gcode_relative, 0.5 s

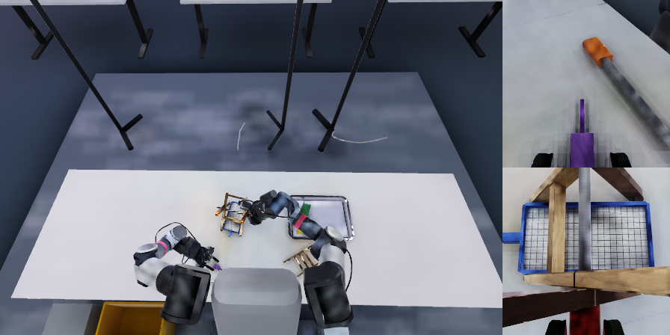R 396 30 116, 12 49 -86, 97 -25 -1, 22. L 164 210 24, -40 -74 -53, -88 47 1, 33. Camera -103 4 1400, 53 2 -85, 2 -100 -1

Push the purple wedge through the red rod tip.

T1 G91 G1 X0.0 Y0.0 Z0.0 A0.0 B0.0 C0.0 S0.0
T2 G91 G1 X-1.2 Y-1.1 Z-4.0 A0.0 B0.0 C0.0 S34.2
